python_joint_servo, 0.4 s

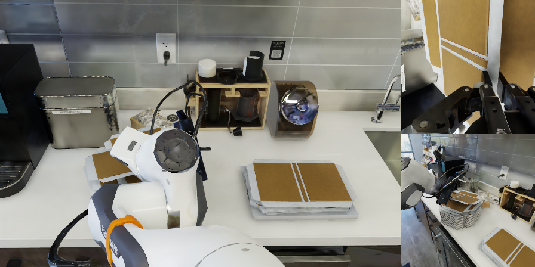R joints -132 52 106 -157 -51 163 -101, 489 -70 190, 62 30 -73, -67 -28 -69, 12. Camera -106 -212 777, 79 1 -62, 3 -100 2
arm.servo_j([-2.309, 0.906, 1.842, -2.733, -0.893, 2.837, -1.754])
arm.gripper.move(0.012)

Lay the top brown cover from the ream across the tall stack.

arm.servo_j([-2.291, 0.831, 1.819, -2.728, -0.909, 2.855, -1.734])
arm.gripper.move(0.000)
